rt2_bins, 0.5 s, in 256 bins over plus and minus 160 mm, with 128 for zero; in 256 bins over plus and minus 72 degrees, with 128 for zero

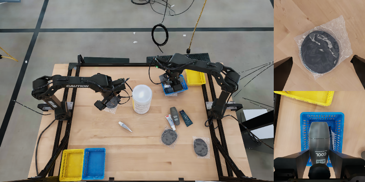R 188 -206 100, 9 -14 -99, -97 -25 -5, 42. L 73 174 80, 1 -3 -100, -76 65 -3, 79. Camera -280 15 1011, 41 0 -91, -1 -100 0

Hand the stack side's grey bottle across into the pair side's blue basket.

0 132 127 127 126 130 127 255 132 129 128 129 130 128 0
